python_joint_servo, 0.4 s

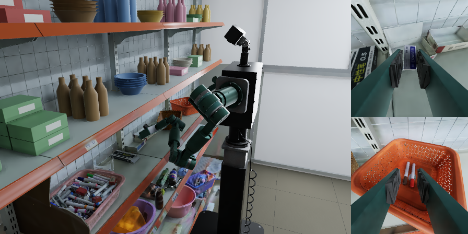R joints 104 -68 -27 -102 -148 -85 147, 458 -749 133, 81 -10 -58, -12 -99 -1, 28. L joints 53 96 -38 -79 16 72 -56, 531 73 97, 77 -23 -59, -29 -96 0, 21. Camera -225 1396 779, 35 -87 -34, -93 -37 0
right.servo_j([1.821, -1.190, -0.471, -1.784, -2.581, -1.478, 2.560])
right.gripper.move(0.028)
left.servo_j([0.921, 1.669, -0.655, -1.380, 0.287, 1.264, -0.969])
left.gripper.move(0.021)

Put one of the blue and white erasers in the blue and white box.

left.servo_j([0.872, 1.700, -0.670, -1.308, 0.242, 1.284, -0.968])
left.gripper.move(0.000)
